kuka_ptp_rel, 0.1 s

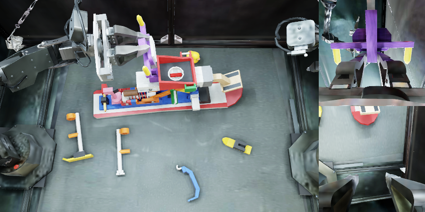R joints -58 -28 17 0 89 -56, 207 -332 286, 19 9 -98, 98 -2 19, 39. L joints 41 -15 35 -120 37 127, 206 56 348, 14 -99 2, 99 15 3, 17. Camera -127 -7 849, 35 5 -94, 3 -100 -4

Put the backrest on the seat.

R: GRIP(38.8)
L: PTP_REL {A1 -0.21, A2 0.07, A3 0.19, A4 -0.48, A5 -0.26, A6 0.37}
L: GRIP(0.0)
